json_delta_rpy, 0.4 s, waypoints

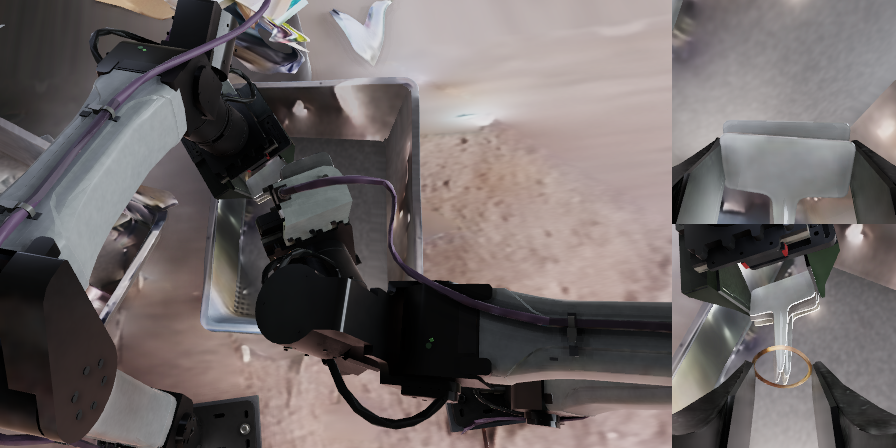R 208 45 223, 92 27 -28, 28 -96 -2, 31. L 309 77 138, 21 -24 -95, 36 -88 30, 63. Camera -5 24 720, 37 -5 -93, -13 -99 0

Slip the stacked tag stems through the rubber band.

{"right": {"position": {"x": 2.2, "y": 10.0, "z": 6.0}, "rotation": {"roll": 2.4, "pitch": -0.4, "yaw": 1.9}, "grip": 0.27}, "left": {"position": {"x": -1.1, "y": 14.1, "z": 32.8}, "rotation": {"roll": -6.6, "pitch": 7.0, "yaw": 2.6}, "grip": 0.26}}
